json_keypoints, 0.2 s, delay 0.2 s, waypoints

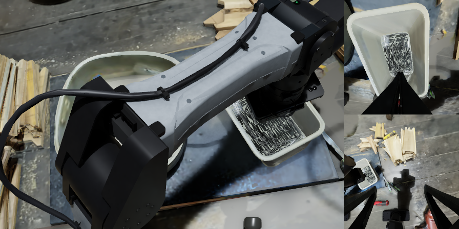R 272 -268 316, 48 2 -88, 2 -100 -1, 98. L 301 -41 107, 13 6 -99, 38 -93 -1, 2. Camera 0 0 719, 42 19 -89, 7 -98 -17
{"right": {"points": [214.3, -270.7, 420.9, 270.9, -209.3, 316.4, 273.0, -327.5, 314.9]}, "left": {"points": [285.5, -47.8, 226.3, 304.8, -51.2, 107.4, 296.5, -30.8, 107.6]}}

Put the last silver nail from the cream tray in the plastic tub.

{"right": {"points": [214.4, -270.6, 421.0, 271.0, -209.2, 316.5, 273.1, -327.4, 315.1]}, "left": {"points": [293.1, -57.0, 172.9, 314.8, -53.6, 54.5, 303.9, -36.9, 54.6]}}
